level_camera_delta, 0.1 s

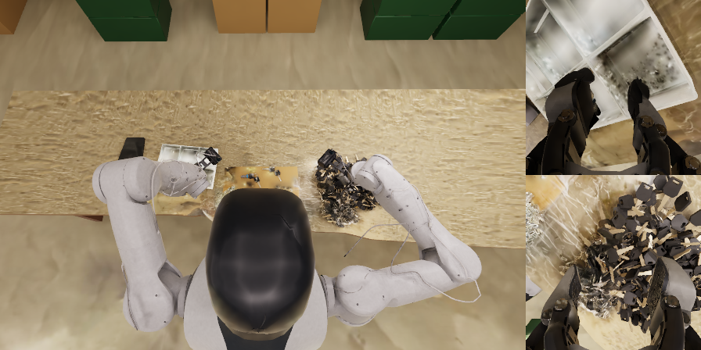R 281 1007 341, -26 93 26, 66 -3 75, 68. L -284 1081 386, -13 89 45, 66 41 -62, 31. Camera 1160, -1 94 33, 100 1 0

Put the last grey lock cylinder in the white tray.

R500500500500500500499 L530503502492512501499
